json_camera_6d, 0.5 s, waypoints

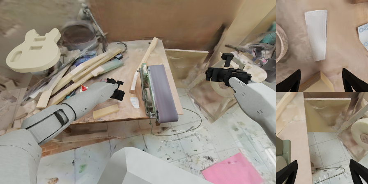R 417 -106 744, 5 -29 95, 100 7 -3, 78. L -151 47 1038, 9 43 90, 94 25 -22, 63. Base. Head 24 58. Camera 968, 0 -53 -85
{"right": {"position": [0.417, -0.106, 0.744], "rotation": [0.055, -0.953, -0.297, 0.997, 0.067, -0.031], "gripper": 0.078}, "left": {"position": [-0.151, 0.047, 1.038], "rotation": [0.320, -0.867, 0.382, 0.943, 0.252, -0.218], "gripper": 0.063}, "base": [0.000, 0.000, 0.000], "head": [0.422, 1.008]}

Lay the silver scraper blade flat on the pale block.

{"right": {"position": [0.416, -0.106, 0.744], "rotation": [0.055, -0.953, -0.297, 0.997, 0.066, -0.029], "gripper": 0.080}, "left": {"position": [-0.151, 0.015, 1.046], "rotation": [0.235, -0.870, 0.433, 0.972, 0.198, -0.130], "gripper": 0.063}, "base": [0.000, 0.000, 0.000], "head": [0.422, 1.008]}
